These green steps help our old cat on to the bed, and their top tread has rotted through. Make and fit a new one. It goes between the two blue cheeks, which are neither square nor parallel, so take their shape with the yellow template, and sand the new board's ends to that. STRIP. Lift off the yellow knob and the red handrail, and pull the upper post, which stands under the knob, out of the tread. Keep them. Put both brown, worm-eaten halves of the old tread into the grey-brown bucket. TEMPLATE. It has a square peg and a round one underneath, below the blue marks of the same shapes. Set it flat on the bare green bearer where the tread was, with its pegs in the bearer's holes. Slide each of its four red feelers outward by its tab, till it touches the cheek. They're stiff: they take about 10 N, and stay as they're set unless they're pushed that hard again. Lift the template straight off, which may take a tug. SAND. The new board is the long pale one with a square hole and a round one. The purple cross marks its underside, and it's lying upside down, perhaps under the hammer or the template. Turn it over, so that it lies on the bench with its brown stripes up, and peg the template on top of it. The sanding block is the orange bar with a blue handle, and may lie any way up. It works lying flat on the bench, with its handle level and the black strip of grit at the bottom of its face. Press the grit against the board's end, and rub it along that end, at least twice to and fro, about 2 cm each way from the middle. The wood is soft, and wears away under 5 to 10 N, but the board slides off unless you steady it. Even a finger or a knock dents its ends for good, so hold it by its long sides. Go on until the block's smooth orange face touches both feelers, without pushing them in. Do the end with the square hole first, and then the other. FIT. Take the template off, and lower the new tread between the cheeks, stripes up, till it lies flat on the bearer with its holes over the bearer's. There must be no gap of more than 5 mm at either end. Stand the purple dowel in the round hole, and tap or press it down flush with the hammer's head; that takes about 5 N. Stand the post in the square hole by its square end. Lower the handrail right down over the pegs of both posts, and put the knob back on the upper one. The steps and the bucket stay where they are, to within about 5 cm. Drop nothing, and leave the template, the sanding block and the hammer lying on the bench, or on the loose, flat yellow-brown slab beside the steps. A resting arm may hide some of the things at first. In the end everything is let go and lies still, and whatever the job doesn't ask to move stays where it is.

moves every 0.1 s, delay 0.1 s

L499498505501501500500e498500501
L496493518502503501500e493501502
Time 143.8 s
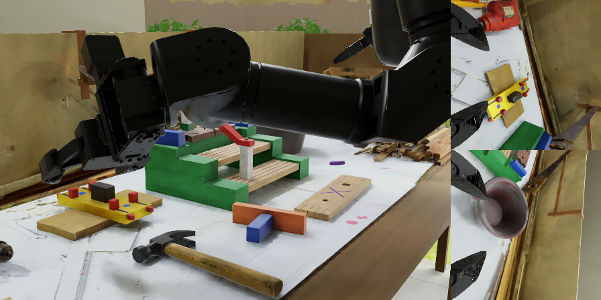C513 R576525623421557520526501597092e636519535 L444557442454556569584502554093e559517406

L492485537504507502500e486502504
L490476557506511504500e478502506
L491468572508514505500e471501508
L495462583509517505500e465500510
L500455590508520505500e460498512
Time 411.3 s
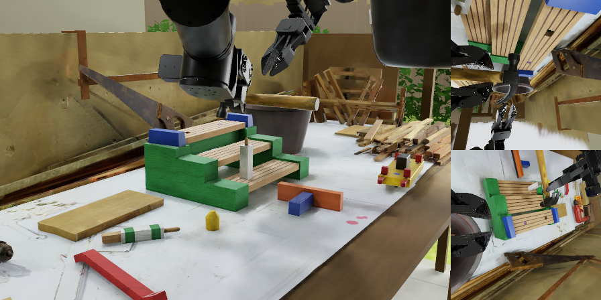C513 R528529588449575457435500576023e641453596 L511538530519538591515408535024e498476393

L503502464492502505490
L503500476495501504490
L503502476494501504490
L503504470492502504490
L502506464491502505490
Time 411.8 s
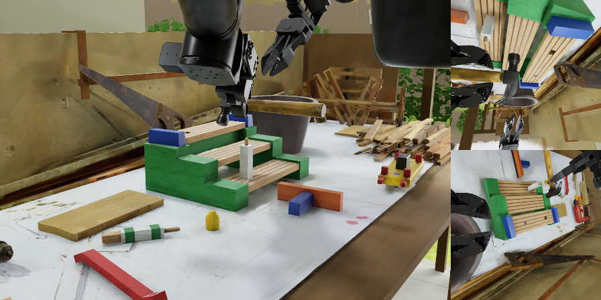C513 R528529588449575457435500576023e641453596 L511540516517551584523415547024e501467385

L502503476495501503490
L502504476495502503490
L501507469493502505490
L499509464491502506490
L500505476494501503490
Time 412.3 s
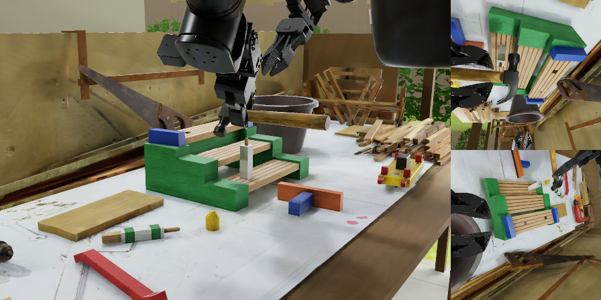C513 R528529588449575457435500576023e641453596 L511543500515563576531424557024e504458378

L500505477495501503490
L498508470493502505490
L498511464491502505490
L499507477494501503490
L498508477494501504490
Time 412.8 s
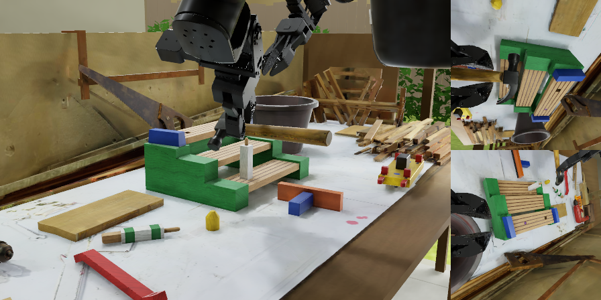C513 R528529588449575457435500576023e641453596 L509548486511573568538434565024e508450373

L496510471493502505490
L495512465492502506490
L497508477495501504490
L497509478494501504490
L493511472493501505490
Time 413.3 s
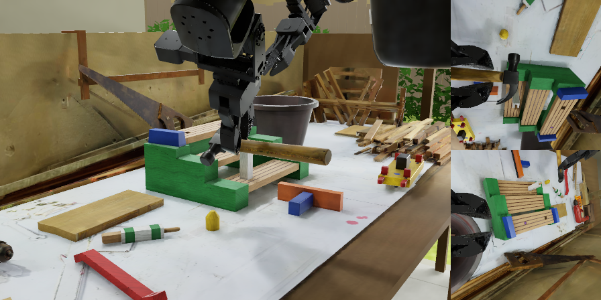C513 R528529588449575457435500576023e641453596 L506552473506581559545446571024e511444370

L491513466492501506490
L495510477494501504490
L494511478494501504490
L490513473494501506490
L488517467492501506490
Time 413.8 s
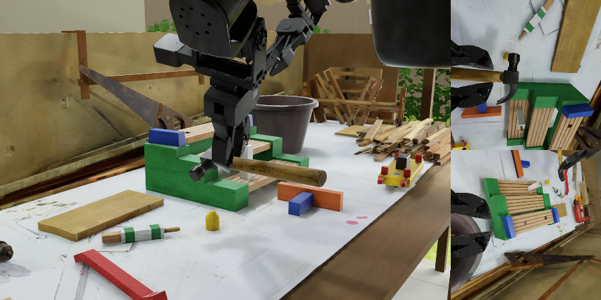C513 R528529588449575457435500576023e641453596 L502558460499587549552459575024e513440369

L493512477494501504490
L492512479495501504490
L488515474493501506490
L484518469492501507490
L490512480495501504490
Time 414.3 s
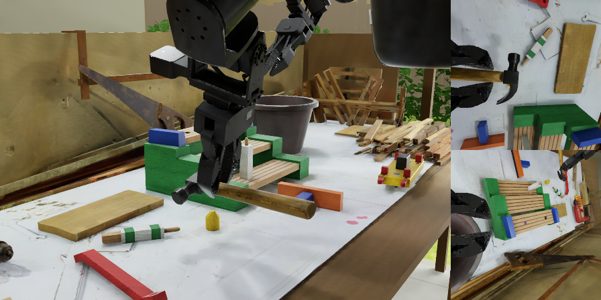C513 R528529588449575457435500576023e641453596 L496565447490592539557473578024e514439368

L490514481495500505490
L486519478494501507490
L486522475493501506490
L491515483495501504490
L493514489496501504490
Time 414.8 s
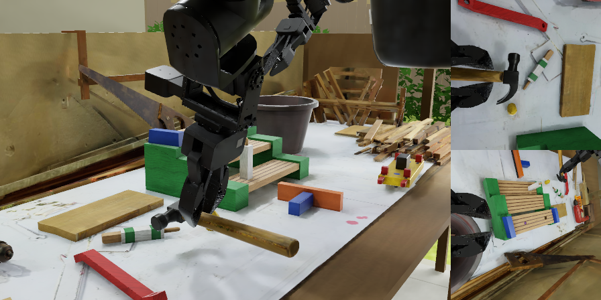C513 R528529588449575457435500576023e641453596 L489574436481594529560488579024e513442369

L493516491496501504490
L494517491496500504490
L495513493497500503490
L497511495498501502490
L497508496498501502490
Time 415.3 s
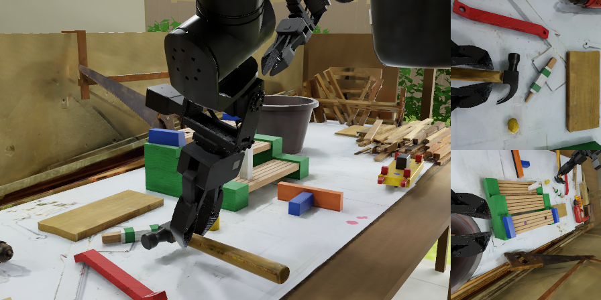C513 R528529588449575457435500576023e641453596 L486580432476594524562496579024e511447370

L497507496498500502490
L498506497
L499506498
L500506498
L500507499
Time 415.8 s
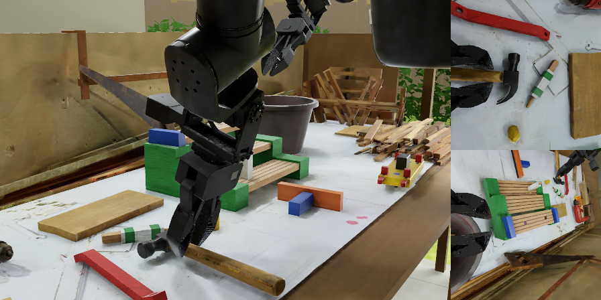C513 R528529588449575457435500576023e641453596 L484584431474594522562499578024e510450371

L500504499
hold
hold
hold
L500500500500500501527
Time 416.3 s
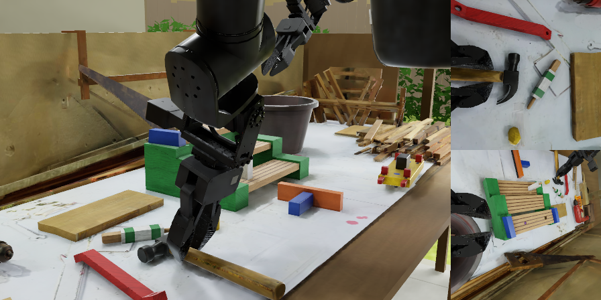C513 R528529588449575457435500576023e641453596 L484585431474594522562499578024e510451371

L500500500500500501527
L501500500500500500523
L502501499499500500510
hold
hold
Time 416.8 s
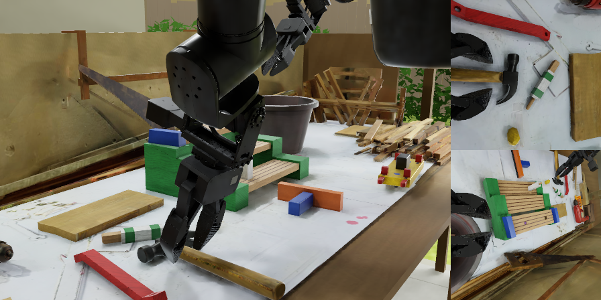C513 R528529588449575457435500576023e641453596 L484585431472594521562500579049e510450371

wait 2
L502488498
L504475497
L501475497499508498500
L499481500498516497500
L493482502496517498500
